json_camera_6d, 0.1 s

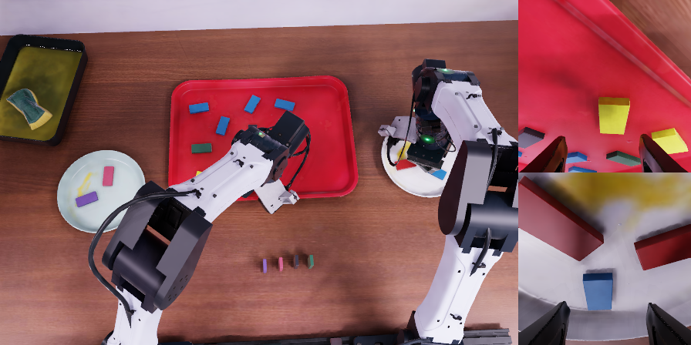R 371 -27 936, 35 47 81, 51 -82 26, 46. L -31 -3 926, -24 3 97, -73 66 -20, 46. Camera 902, 0 -36 -93
{"right": {"position": [0.371, -0.027, 0.936], "rotation": [-0.789, -0.322, 0.523, 0.506, -0.823, 0.258], "gripper": 0.046}, "left": {"position": [-0.031, -0.003, 0.926], "rotation": [0.645, 0.752, 0.137, -0.726, 0.659, -0.199], "gripper": 0.046}}

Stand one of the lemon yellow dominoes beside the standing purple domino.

{"right": {"position": [0.371, -0.015, 0.952], "rotation": [-0.792, -0.296, 0.534, 0.508, -0.805, 0.308], "gripper": 0.046}, "left": {"position": [-0.034, 0.010, 0.943], "rotation": [0.628, 0.769, 0.118, -0.732, 0.636, -0.246], "gripper": 0.046}}
